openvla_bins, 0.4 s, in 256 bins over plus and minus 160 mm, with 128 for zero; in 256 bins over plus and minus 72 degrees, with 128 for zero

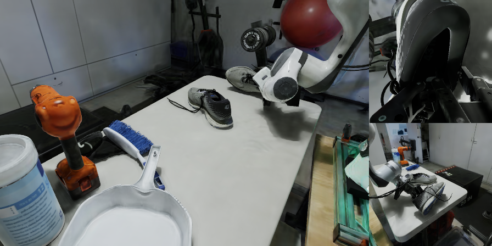R 368 -148 1003, 18 -12 98, -7 99 14, 30. Camera 451, 3 -84 -54

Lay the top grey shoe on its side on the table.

128 128 128 128 128 128 87
